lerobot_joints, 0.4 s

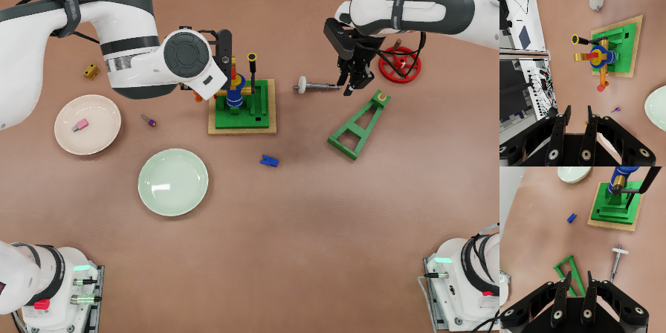R joints 19 18 6 -113 18 117 -90, 462 -238 150, -33 18 -93, 92 29 -27, 39. L joints -26 2 -21 -127 48 135 11, 483 172 261, 55 17 -82, -84 6 -54, 39. Camera -66 13 1039, 33 1 -94, -2 -100 -2
{"right_j1.pos": 19.1, "right_j2.pos": 18.3, "right_j3.pos": 5.7, "right_j4.pos": -113.2, "right_j5.pos": 17.7, "right_j6.pos": 117.1, "right_j7.pos": -90.2, "right_grip.pos": 44, "left_j1.pos": -25.8, "left_j2.pos": 1.6, "left_j3.pos": -20.6, "left_j4.pos": -126.5, "left_j5.pos": 47.9, "left_j6.pos": 134.8, "left_j7.pos": 11.5, "left_grip.pos": 44}

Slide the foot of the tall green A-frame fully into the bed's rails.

{"right_j1.pos": 22.8, "right_j2.pos": 8.3, "right_j3.pos": 4.4, "right_j4.pos": -138.8, "right_j5.pos": -5.9, "right_j6.pos": 147.5, "right_j7.pos": -97.9, "right_grip.pos": 44, "left_j1.pos": -25.8, "left_j2.pos": 1.6, "left_j3.pos": -20.6, "left_j4.pos": -126.5, "left_j5.pos": 47.9, "left_j6.pos": 134.8, "left_j7.pos": 11.5, "left_grip.pos": 44}
